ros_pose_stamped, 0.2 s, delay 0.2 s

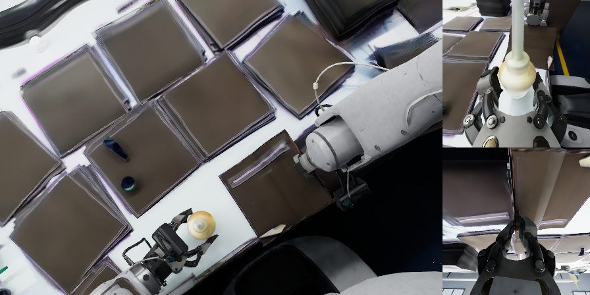R 294 -189 75, 0 0 -100, 4 100 0, 9. L 320 89 82, 17 -95 -26, -98 -17 0, 66. Camera 281 63 963, 17 -12 -98, -57 -82 0
right_pose: {position: {x: 0.2939, y: -0.1886, z: 0.0752}, orientation: {x: 0.021, y: 1.000, z: 0.002, w: 0.002}}
right_gripper: {position: 0.0087}
left_pose: {position: {x: 0.3196, y: 0.0887, z: 0.0820}, orientation: {x: 0.608, y: -0.511, z: 0.466, w: 0.390}}
left_gripper: {position: 0.0655}

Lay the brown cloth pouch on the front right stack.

right_pose: {position: {x: 0.2901, y: -0.2444, z: 0.0753}, orientation: {x: 0.010, y: 1.000, z: 0.001, w: -0.001}}
right_gripper: {position: 0.0000}
left_pose: {position: {x: 0.3197, y: 0.0816, z: 0.0754}, orientation: {x: 0.606, y: -0.509, z: 0.466, w: 0.395}}
left_gripper: {position: 0.0246}
